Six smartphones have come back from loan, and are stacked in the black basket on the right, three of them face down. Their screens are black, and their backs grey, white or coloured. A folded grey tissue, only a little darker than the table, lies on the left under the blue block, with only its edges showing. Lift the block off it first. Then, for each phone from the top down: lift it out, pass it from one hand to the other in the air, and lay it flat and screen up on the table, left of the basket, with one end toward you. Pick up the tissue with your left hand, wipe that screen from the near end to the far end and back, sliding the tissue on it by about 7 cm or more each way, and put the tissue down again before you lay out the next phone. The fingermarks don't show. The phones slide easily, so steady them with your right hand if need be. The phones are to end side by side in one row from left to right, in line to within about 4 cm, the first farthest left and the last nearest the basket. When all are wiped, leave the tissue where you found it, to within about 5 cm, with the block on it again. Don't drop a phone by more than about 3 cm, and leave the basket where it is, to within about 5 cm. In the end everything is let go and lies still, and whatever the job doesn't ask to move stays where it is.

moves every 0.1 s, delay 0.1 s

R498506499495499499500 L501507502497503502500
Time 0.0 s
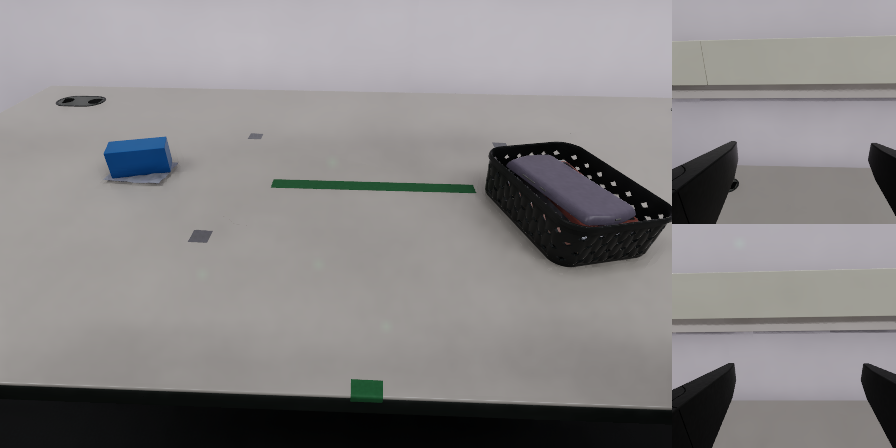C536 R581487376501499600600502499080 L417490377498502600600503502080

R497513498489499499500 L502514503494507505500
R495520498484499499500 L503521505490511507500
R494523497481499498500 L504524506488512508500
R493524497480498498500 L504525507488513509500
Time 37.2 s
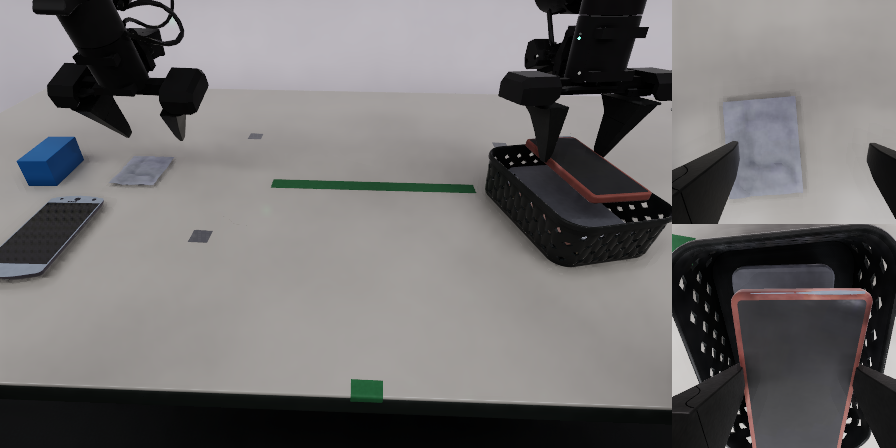C536 R567554365501599485599500511068 L433559388505593535599500486078

R474480497500515501490 L527482482502511499500
R470485497500518501490 L528483482502511499500
R468491496500520500490 L528483482502512499500
R467493496500520501490 L528484482502512498500
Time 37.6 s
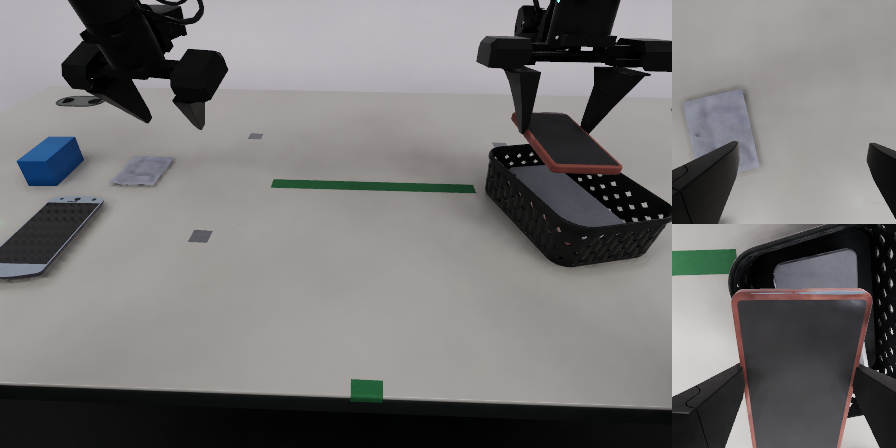C536 R556547364499599485600500490068 L444552382512592537596499471078

R467494497500520501490 L529485481502512498500
R467494497500520501490 L529485481502512499500
R468495496500520501490 L529486481503512499500
R468496497500519501490 L529486482503512499500
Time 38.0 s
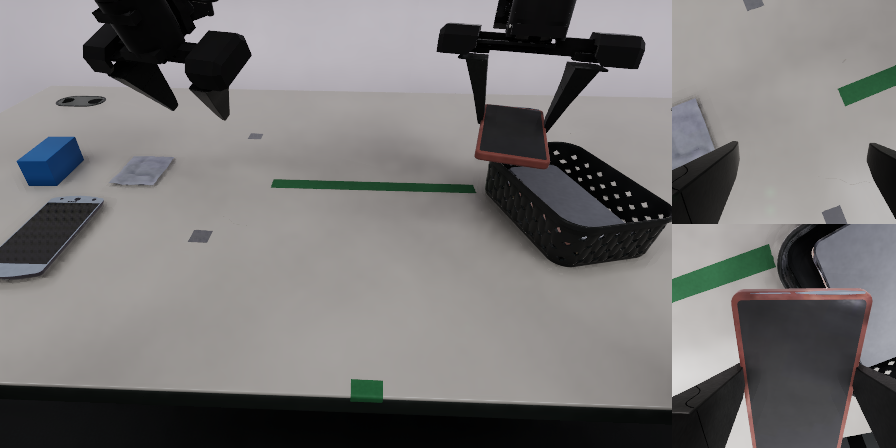C536 R543544362495599487593500463068 L455545375520591537590498456078

R467497497500520501490 L529488481502512499500
R468496497500520501490 L530487481502512499500
R468495496500520501490 L530489481502512498500
R467496497500519501490 L530490480502512498500
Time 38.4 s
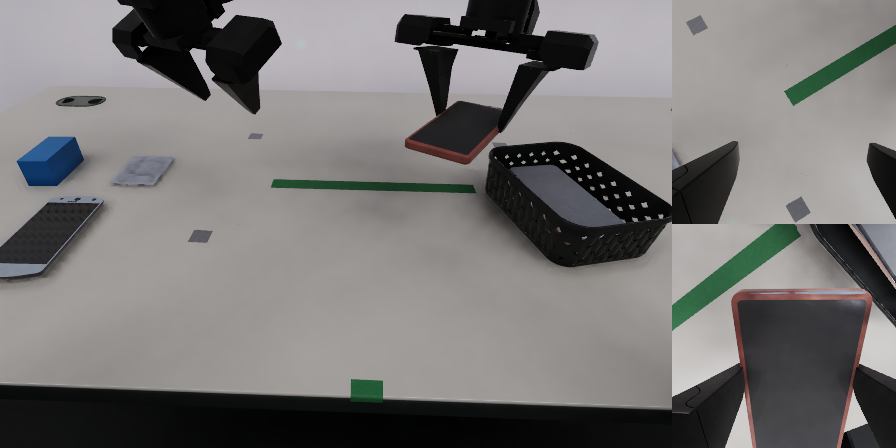C536 R530543361491599488579500439068 L467540368527589536581498442078

R467496497500520500490 L530490480503512499500
R467496497500520500490 L530490480503512499500
R471496497500518501490 L530492481503512499500
R476497498500515501490 L529492482502512499500
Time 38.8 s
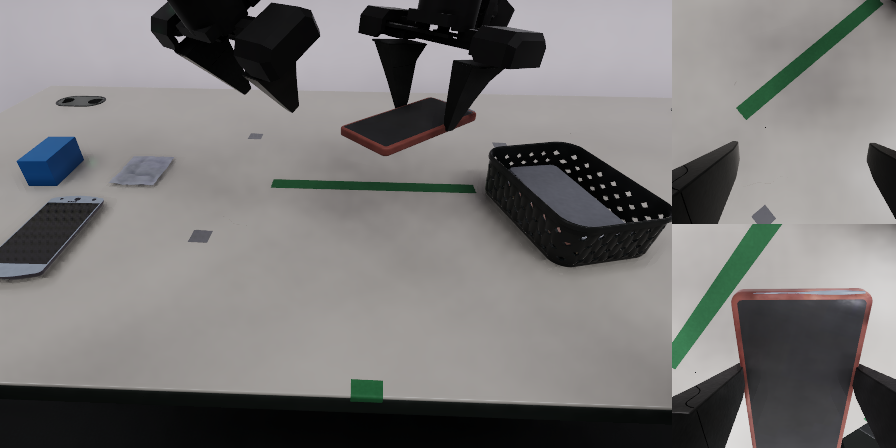C536 R517541360489599492560500420068 L479536360535587534570499429078

R485498499500509501490 L518495489502508499500
R494499499500503500490 L516496490502507499500
L516497490501506499500
L517496489501507499500
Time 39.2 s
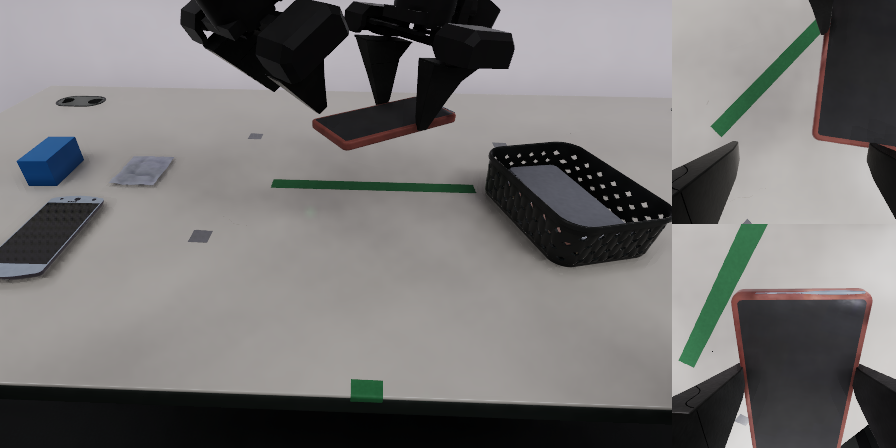C536 R512541360488599493551500414068 L487534355540586532562500421078

L513497492501505499500
L510499493501504500500
L509499495501504500500
L507499496501503500500
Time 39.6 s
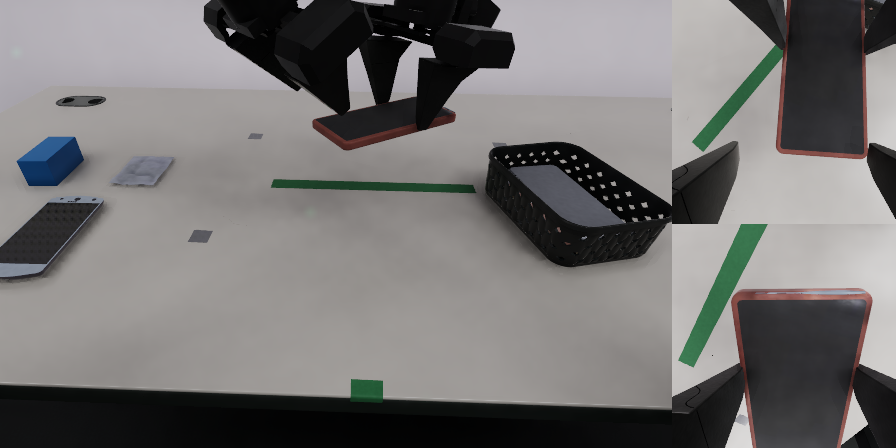C536 R512541360488599493551500414068 L492533352543585529556500417078

L506499497501503499500
L506499496
L505500497500502500500
L505499496
